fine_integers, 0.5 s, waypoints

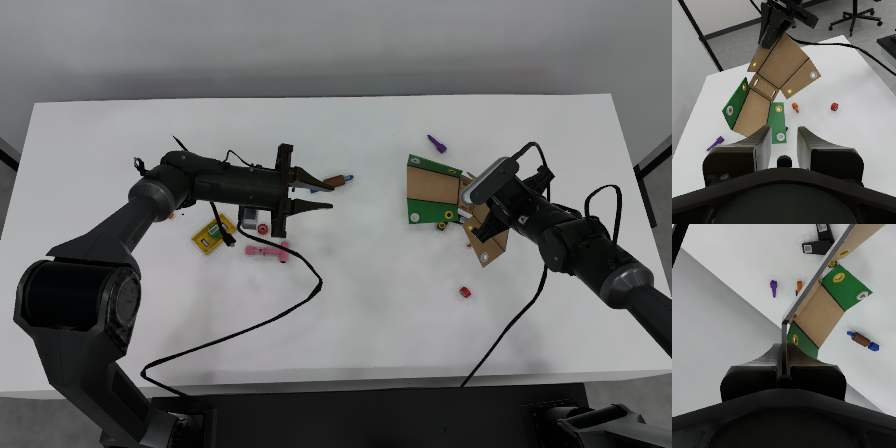R 372 -205 233, 69 18 -70, -58 71 -39, 3. L 351 69 259, 4 -91 -42, -96 8 -26, 22. Camera 20 38 954, 38 2 -93, -1 -100 -2
37239,-20505,23330,-9536,21485,-1560,292,35127,6868,25866,13678,-17531,11570,2168

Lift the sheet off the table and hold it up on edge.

35105,-18206,29114,-11214,16723,-2624,0,37013,3988,23827,14976,-15462,11658,2152
